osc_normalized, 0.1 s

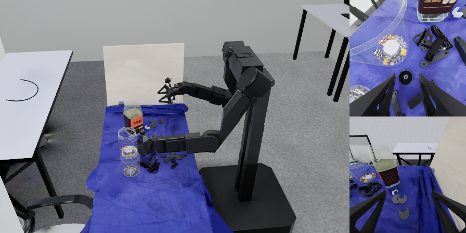R 452 -223 185, 94 2 -34, 2 -100 0, 99. L 571 127 34, 39 -51 -77, -84 -54 -7, 52. Camera 528 1575 1260, -8 -82 -56, -100 10 0

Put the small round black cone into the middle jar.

[0.000, 0.000, 0.000, 0.000, 0.000, 0.000, -0.98, 0.000, 0.000, -0.005, -0.004, 0.003, 0.003, -0.06]
